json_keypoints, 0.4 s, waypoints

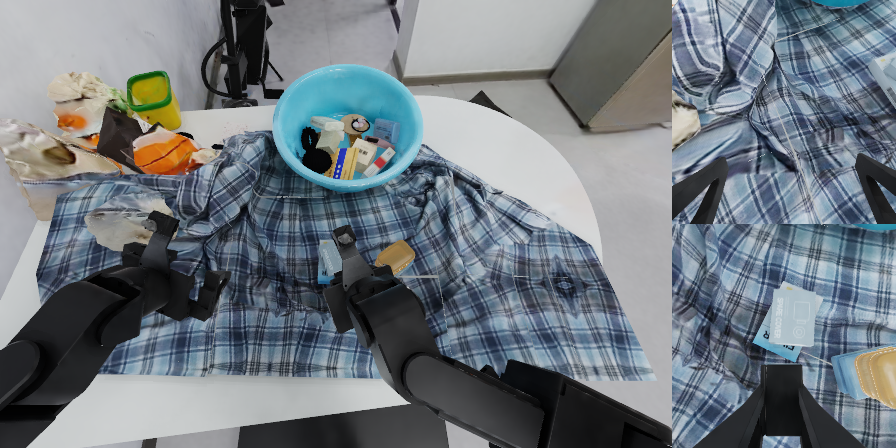R 381 4 83, 51 24 -83, 40 -92 -2, 22. L 400 245 115, 63 -23 -74, -36 -93 0, 100. Base. Camera 219 24 569, 50 0 -87, 0 -100 0
{"right": {"points": [320.2, -24.7, 182.6, 372.5, 23.4, 83.7, 389.4, -15.3, 82.8]}, "left": {"points": [324.7, 273.0, 204.6, 378.4, 188.9, 115.0, 421.0, 300.9, 115.5]}, "base": [0.0, 0.0, 0.000]}

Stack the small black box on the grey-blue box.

{"right": {"points": [365.4, -14.3, 184.8, 417.1, 35.7, 86.7, 435.4, 1.1, 86.6]}, "left": {"points": [324.7, 273.0, 204.6, 378.1, 188.9, 114.8, 420.8, 300.6, 115.2]}, "base": [0.0, 0.0, 0.001]}
